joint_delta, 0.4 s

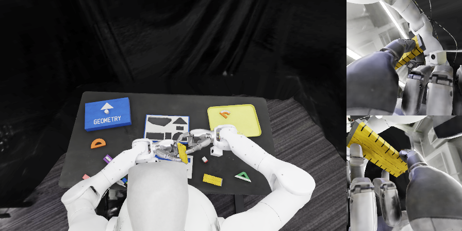R joints 73 -57 -4 93 -34 42 26, 329 -76 281, -71 69 14, -58 -68 45, 38, tips -47 -73 200, -46 -121 200, -22 -77 99, -3 -78 93, 16 -85 82. L joints 36 -33 30 90 -53 35 17, 303 -71 233, -68 -69 23, 63 -72 -30, 9, tips -43 83 193, -45 99 192, -28 75 100, -8 77 94, 9 86 86. Camera 78 -28 1154, 43 -1 -90, -1 -100 0

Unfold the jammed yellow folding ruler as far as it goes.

R500500499500505502497514t497505501i498496501 L500500500500500500500491r500500500
